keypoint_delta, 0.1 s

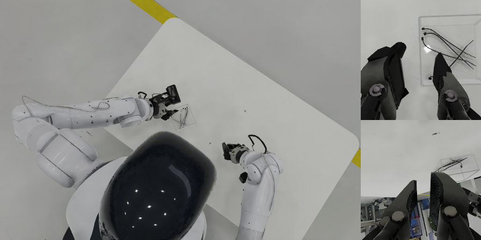R 180 1360 156, -39 84 39, -87 -20 -45, 12. L -30 1373 322, 65 72 24, 34 0 -94, 25. Camera 1454, 0 98 19, 100 0 0

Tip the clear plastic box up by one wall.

R500500500496499498504501502 L500501500498500503502500495
